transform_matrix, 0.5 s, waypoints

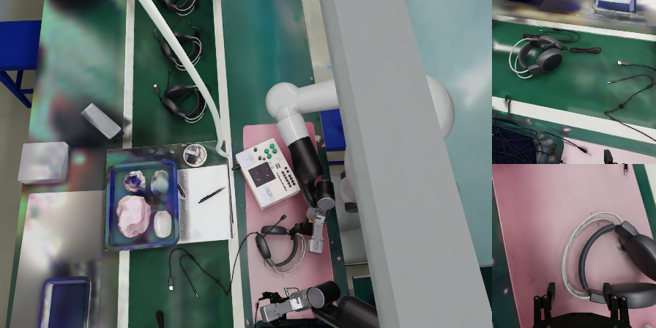R 215 171 97, 21 42 -88, 97 -22 13, 68. L 369 410 175, 63 16 -76, 26 -97 0, 69. Camera 435 356 1499, -2 -33 -94, -100 5 0
right matrix: 0.137 0.968 0.212 0.215 0.882 -0.217 0.418 0.171 0.451 0.130 -0.883 0.097; gripper: 0.068
left matrix: 0.736 0.259 0.625 0.369 0.199 -0.966 0.165 0.410 0.647 0.004 -0.763 0.175; gripper: 0.069

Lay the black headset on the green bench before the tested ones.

right matrix: 0.150 0.965 0.216 0.214 0.881 -0.230 0.414 0.178 0.449 0.128 -0.884 0.085; gripper: 0.069
left matrix: 0.737 0.258 0.624 0.370 0.199 -0.966 0.164 0.411 0.645 0.004 -0.764 0.175
